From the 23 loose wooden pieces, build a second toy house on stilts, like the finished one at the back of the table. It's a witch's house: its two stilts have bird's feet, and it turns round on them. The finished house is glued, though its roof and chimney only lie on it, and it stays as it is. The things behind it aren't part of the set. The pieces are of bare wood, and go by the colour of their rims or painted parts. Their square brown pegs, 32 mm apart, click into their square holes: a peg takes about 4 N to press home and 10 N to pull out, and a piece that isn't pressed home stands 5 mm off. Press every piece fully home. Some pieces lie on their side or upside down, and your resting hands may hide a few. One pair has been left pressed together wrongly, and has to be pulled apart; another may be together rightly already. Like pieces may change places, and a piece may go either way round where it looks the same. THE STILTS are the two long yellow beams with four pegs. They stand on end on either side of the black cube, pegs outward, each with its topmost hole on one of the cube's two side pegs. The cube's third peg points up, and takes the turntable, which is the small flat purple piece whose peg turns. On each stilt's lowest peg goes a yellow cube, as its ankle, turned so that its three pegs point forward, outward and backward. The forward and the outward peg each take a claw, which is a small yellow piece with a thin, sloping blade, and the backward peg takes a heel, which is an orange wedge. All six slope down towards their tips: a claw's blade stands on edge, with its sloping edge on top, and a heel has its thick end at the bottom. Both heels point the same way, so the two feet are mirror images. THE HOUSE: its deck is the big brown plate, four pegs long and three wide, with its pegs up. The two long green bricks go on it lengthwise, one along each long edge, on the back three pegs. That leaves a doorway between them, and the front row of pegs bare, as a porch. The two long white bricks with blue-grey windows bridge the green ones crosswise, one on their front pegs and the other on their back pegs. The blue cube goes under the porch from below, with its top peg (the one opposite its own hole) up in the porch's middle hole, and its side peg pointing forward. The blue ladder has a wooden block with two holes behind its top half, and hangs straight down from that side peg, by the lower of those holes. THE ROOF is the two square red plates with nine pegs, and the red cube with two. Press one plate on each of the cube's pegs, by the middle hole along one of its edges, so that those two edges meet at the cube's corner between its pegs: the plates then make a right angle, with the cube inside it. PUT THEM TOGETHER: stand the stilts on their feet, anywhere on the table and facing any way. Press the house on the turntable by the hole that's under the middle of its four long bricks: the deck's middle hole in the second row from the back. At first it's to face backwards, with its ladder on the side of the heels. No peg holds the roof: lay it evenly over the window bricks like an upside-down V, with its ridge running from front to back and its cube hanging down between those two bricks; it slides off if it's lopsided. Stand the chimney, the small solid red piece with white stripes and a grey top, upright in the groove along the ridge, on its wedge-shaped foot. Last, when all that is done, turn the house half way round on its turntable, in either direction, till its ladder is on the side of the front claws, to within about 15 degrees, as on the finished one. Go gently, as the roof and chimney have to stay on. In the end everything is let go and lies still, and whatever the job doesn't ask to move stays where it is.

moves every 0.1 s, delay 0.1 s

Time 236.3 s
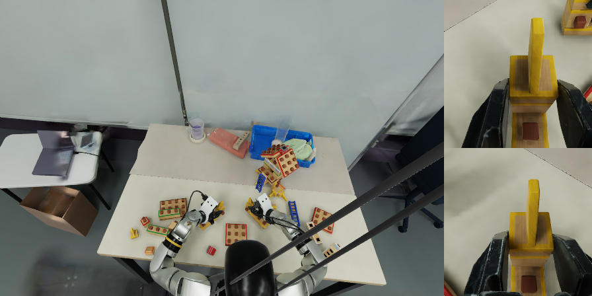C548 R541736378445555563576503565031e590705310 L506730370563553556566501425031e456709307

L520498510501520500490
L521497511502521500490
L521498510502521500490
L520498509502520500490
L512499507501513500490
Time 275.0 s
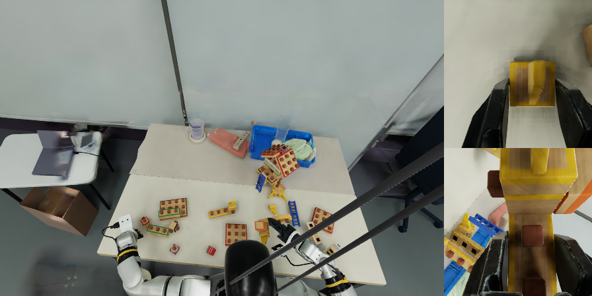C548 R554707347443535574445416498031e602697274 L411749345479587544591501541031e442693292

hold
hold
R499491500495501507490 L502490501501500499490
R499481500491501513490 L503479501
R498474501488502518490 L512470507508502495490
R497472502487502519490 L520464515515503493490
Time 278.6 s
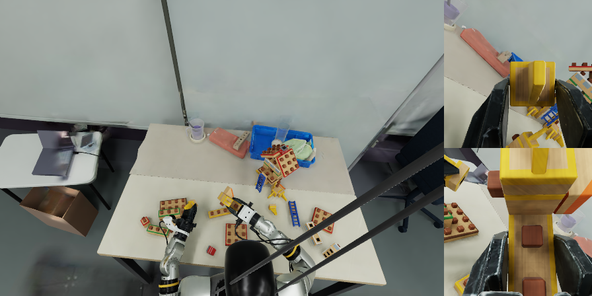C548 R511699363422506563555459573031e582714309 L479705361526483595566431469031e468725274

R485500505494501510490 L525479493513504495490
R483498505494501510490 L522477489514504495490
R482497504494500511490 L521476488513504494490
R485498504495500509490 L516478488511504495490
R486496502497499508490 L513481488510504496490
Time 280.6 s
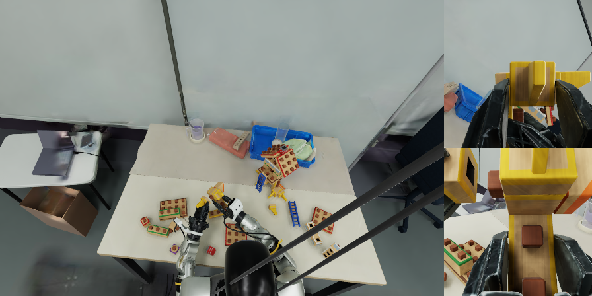C548 R500700367423498564564490577031e568720311 L491691358528453584554436446031e479729276

L502498499
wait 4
L502502501499501499490
L504504502498501498490
L504504502498501498490
L504504503
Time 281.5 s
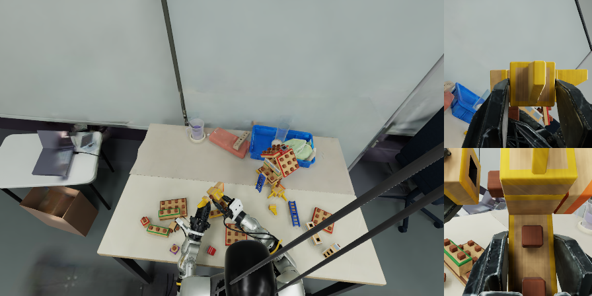C548 R500700367423498564564489576031e567720311 L493690357528452583553435445031e479729276

L504504504
L503504503
L501503502
L500502501
L500502501
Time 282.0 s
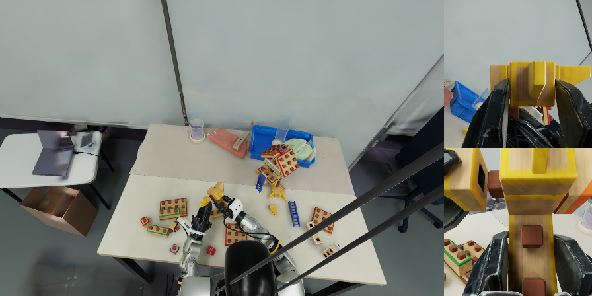C548 R500700367423498564564489576031e567720311 L494691358528453584552434446031e480729277

L500502501
L500502501
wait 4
L498501498
L496501496500501499490
L496501497
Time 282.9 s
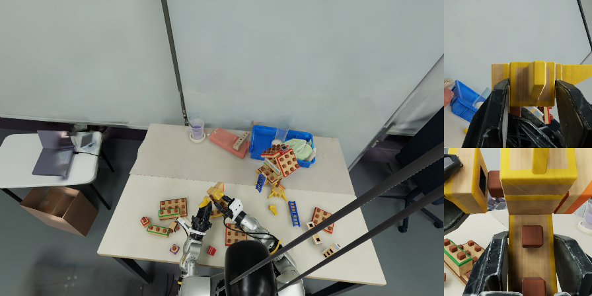C548 R500700367423498564564489576031e567720311 L494692358528453584552434446031e480729277

L498500500
L500501502
L501501503
L502500503
L501500502
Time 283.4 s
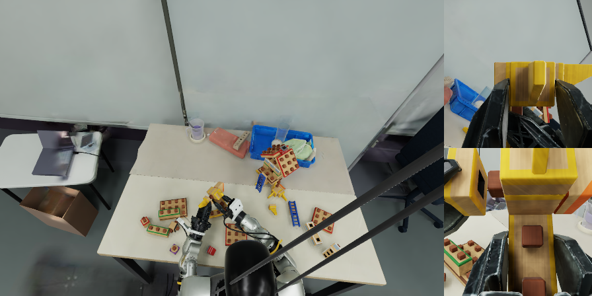C548 R500700367423498564564489576031e567720311 L493692358528453584551434445031e480729277

hold
hold
hold
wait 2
L501501500500499500490
L501500501
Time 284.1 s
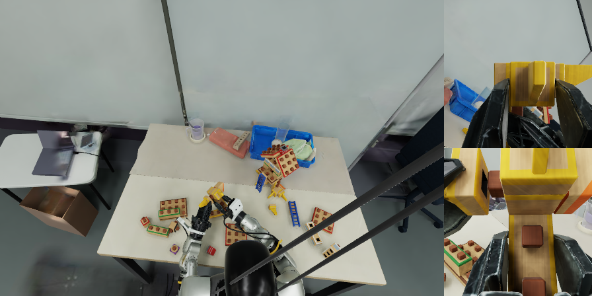C548 R500700367423498564564489576031e567720311 L494692359528453584551434446031e480729277

hold
L501500502
L502500502
L503500502
L503500502
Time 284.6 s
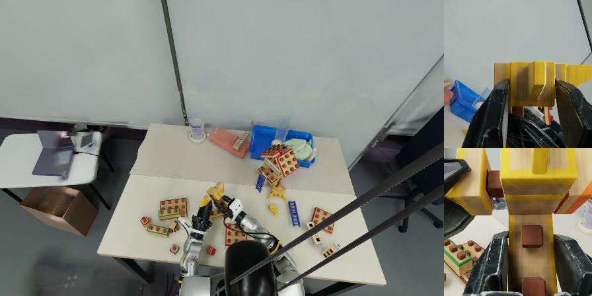C548 R500700367423498564564489576031e567720311 L494692359528453584552434446031e481729278

L503499503
L503500503
R499500499 L503500502499500501490
R498500497499499500490 L503500501499501502490
R497499496 L503500501498502502490
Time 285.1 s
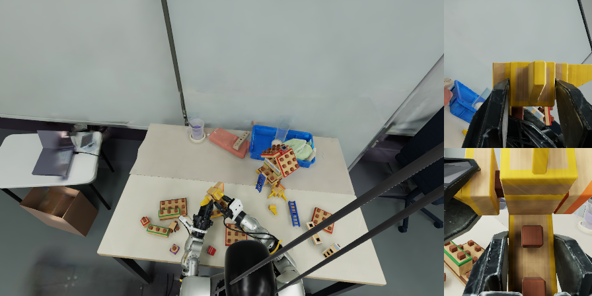C548 R500700367423498564564489576031e567720311 L495692360528453584552434446031e481729279

R495498495500498501490 L504499501498502502490
R495497495 L505498501
R495498495500497501490 L506498503
R494499493500496501490 L507499502499502501490
R492499492500495501490 L506500502499503502490
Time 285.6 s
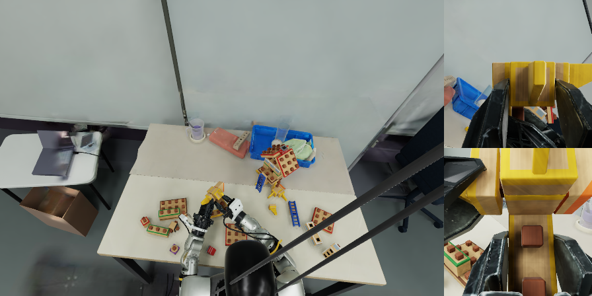C548 R500700368424498565565489575031e567720311 L495691361529456585553434447031e480729280

R491499491500495500490 L506500501498503502490
R490498489500494501490 L507500501498503502490
R490498489500494501490 L506501501497503502490
R489497488500493501490 L507501501497504503490
R488497487500492501490 L507501501498504502490
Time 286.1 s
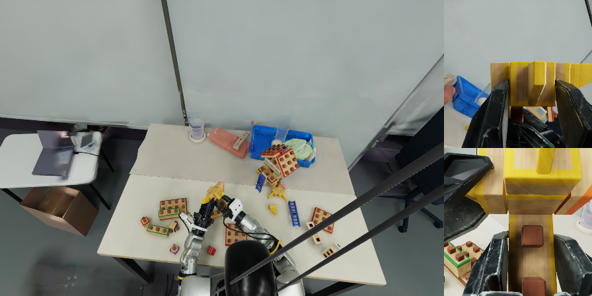C548 R500700368424497565565490575031e567720311 L496691362531457585554434447031e479729281

R486497485500492500490 L508501501498503501490
R485497484500491500490 L508502501498503501490
R484498482500490501490 L509502501498504501490
R486498485500491501490 L508502500499503500490
R489498487500492501490 L506503500
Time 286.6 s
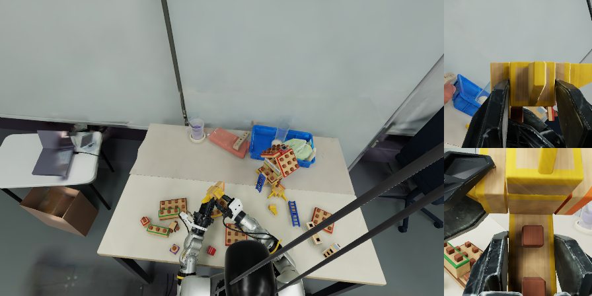C548 R500700368424497565565489575031e567720311 L496691362531458585554434448031e478729281

R491499489500494500490 L505503499500502499490
R493499491500495500490 L504503499501501499490
R495500493500496500490 L503503499
R497500495 L502503499501500499490
R499500497500498500490 L501503499
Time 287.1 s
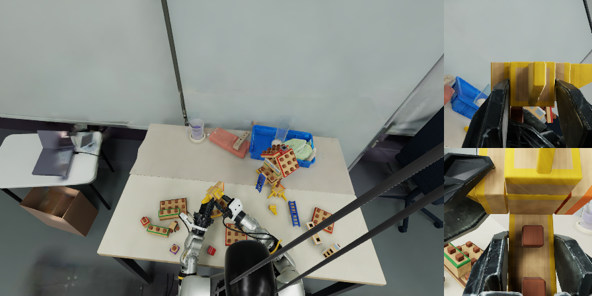C548 R500700367424498565565489576031e567720311 L496691362530456585553434447031e480729281

R500501498500499500490 L501503499501499498490
R502501500500500500490 L500502499502499498490
R502500501 L500502500502499498490
hold
hold
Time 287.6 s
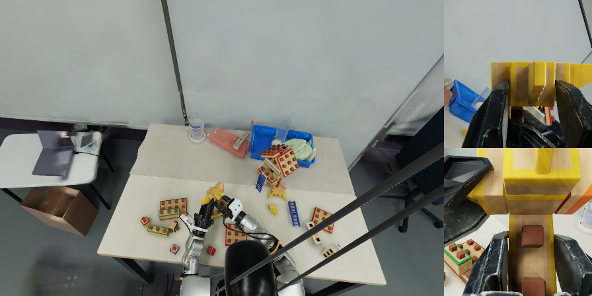C548 R500700367423498564564489576031e567720311 L496691361528453584552434446031e481729280

hold
hold
R499499498 L501500500498500501490
R497499496500499501490 L502500500496501503490
R496499495 L503500500495502504490
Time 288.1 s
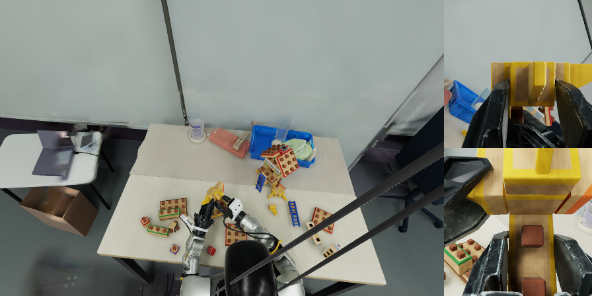C548 R500700367423499564564489576031e567720311 L496691361528454584552434446031e481729280

R494498493500497502490 L504499500495503502490
R493498492500496501490 L505500501495503501490
R493498492500496501490 L504501501494503501490
R492498492500495501490 L504501501493504502490
R492498491500495500490 L504501500496505501490
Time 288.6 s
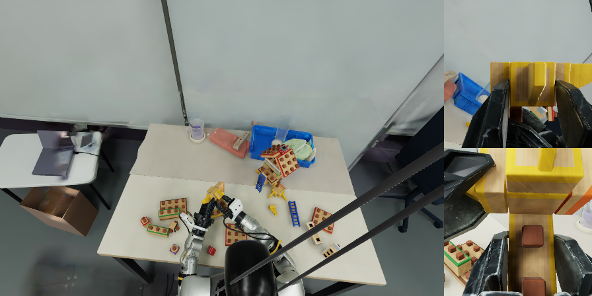C548 R500700367424498565565490576031e567720310 L496691362531460586553432450031e479729281

R491498491500495500490 L504501500500506498490
R491498490500495500490 L503502500505501500490
R491498490500495501490 L504502500508497503490
R490498490501494501490 L504502500504495506490
R490498490500494501490 L504501501498496507490
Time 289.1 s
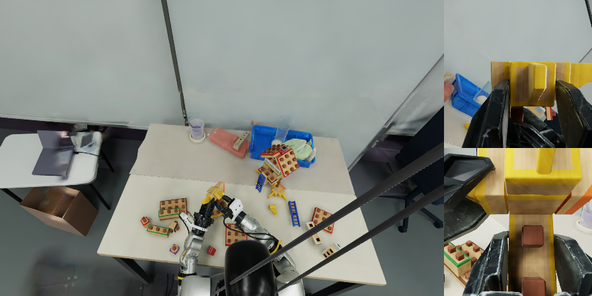C548 R500700367424498565565490575031e567720310 L496691362531457585554434447031e479729281

R490499490500494501490 L505502501493502506490
R489499489500494500490 L504502501491507504490
R488499488500493500490 L505503501495508500490
R487499487500493500490 L505504501499506497490
R487499486500492500490 L505504501500502498490
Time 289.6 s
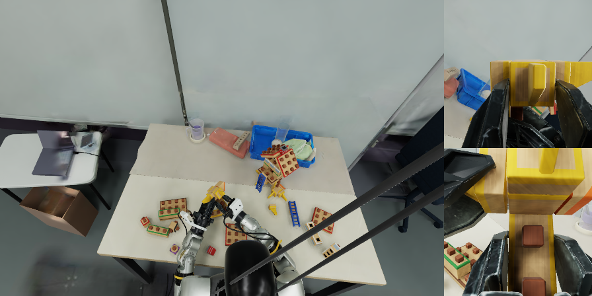C548 R500699368424497565565490575031e567720310 L496690362534462586555434449031e476728282

R486499485500492500490 L505504501
R488499487500493500490 L504504500499500500490
R491499490500494500490 L503504500500499500490
R493499492500495500490 L502503499500499499490
R495499494500496500490 L501502500501499499490
